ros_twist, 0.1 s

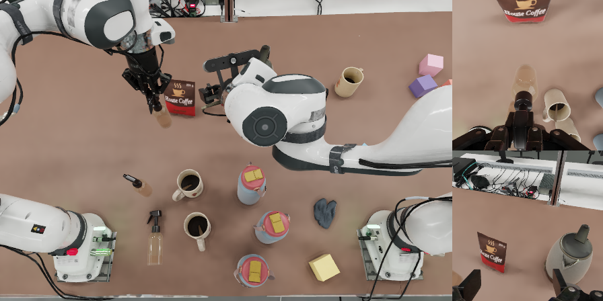R 355 20 389, 71 20 -68, 27 -96 -1, 86. L 350 232 332, -25 4 -97, -19 -98 1, 15. Camera -89 8 1036, 36 2 -93, -1 -100 -2

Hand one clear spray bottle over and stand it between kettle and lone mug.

right_twist: {linear: {x: -0.098, y: 0.065, z: -0.042}, angular: {x: 0.02, y: -0.15, z: 0.04}}
right_gripper: {position: 0.086}
left_twist: {linear: {x: -0.016, y: -0.117, z: 0.039}, angular: {x: 0.00, y: 0.01, z: -0.06}}
left_gripper: {position: 0.000}
